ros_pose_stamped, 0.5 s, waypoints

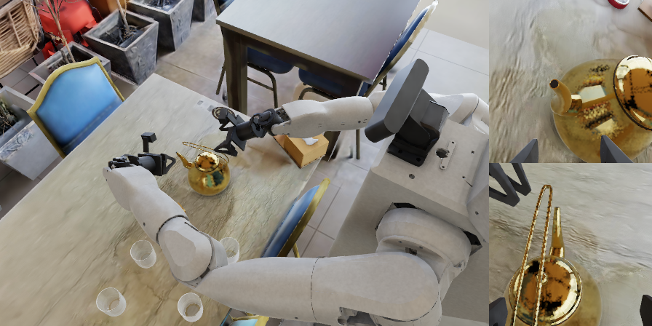R 615 -116 219, 76 30 -58, 37 -93 1, 85. L 744 16 155, -15 -77 -62, -92 -13 38, 39. Camera 131 499 1236, 30 -47 -83, -85 -53 -1
right_pose: {position: {x: 0.6147, y: -0.1161, z: 0.2191}, orientation: {x: -0.873, y: -0.169, z: -0.450, w: 0.084}}
right_gripper: {position: 0.0853}
left_pose: {position: {x: 0.7435, y: 0.0159, z: 0.1553}, orientation: {x: 0.728, y: -0.527, z: 0.187, w: 0.397}}
left_gripper: {position: 0.0392}

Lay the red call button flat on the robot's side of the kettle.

right_pose: {position: {x: 0.5928, y: -0.3123, z: 0.1478}, orientation: {x: -0.890, y: -0.306, z: -0.324, w: 0.093}}
right_gripper: {position: 0.0861}
left_pose: {position: {x: 0.6794, y: 0.1840, z: 0.1954}, orientation: {x: 0.713, y: -0.568, z: 0.263, w: 0.317}}
left_gripper: {position: 0.0399}
